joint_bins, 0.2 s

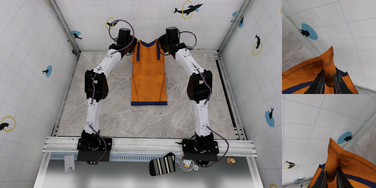R joints 20 133 125 -22 -2 73, 623 -87 231, 81 32 -49, -34 -43 -84, 11. L joints -20 134 125 -22 1 -74, 624 86 224, 81 -29 -50, 36 -42 83, 11. Camera -184 -4 949, 49 4 -87, 3 -100 -3

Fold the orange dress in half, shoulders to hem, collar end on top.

128 128 128 128 128 128 0 128 128 128 128 128 128 0
